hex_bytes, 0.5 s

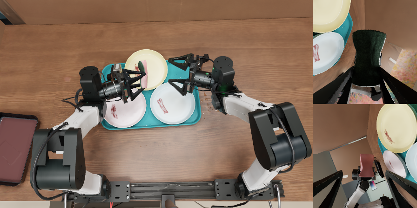R 35 718 373, -93 14 33, 2 94 -35, 94. L -63 718 341, 91 16 38, -1 -92 39, 50. Camera 898, -2 94 33, 100 2 0

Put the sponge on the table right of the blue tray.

7FC7F980A7F47F981A0007F57ED81E8067E77DF8CF
